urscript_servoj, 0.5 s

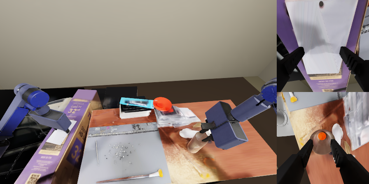R joints -13 63 74 -107 55 118 -49, 594 -283 155, 2 26 -96, 100 -9 0, 32. L joints 0 82 -64 -80 -26 117 -14, 644 393 76, -1 0 -100, -23 -97 0, 62. Base. Camera 363 -2 654, 70 1 -72, 2 -100 1
servoj([-0.2216, 1.1039, 1.2905, -1.8721, 0.9566, 2.0602, -0.8563]) # right
rq_move(156) # right
servoj([-0.0035, 1.4370, -1.1093, -1.3911, -0.4615, 2.0412, -0.2414]) # left
rq_move(61) # left
set_base([0.000, 0.000, 0.0000])

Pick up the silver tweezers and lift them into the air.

rq_move(157) # right
rq_move(1) # left
set_base([0.000, 0.000, -0.0002])
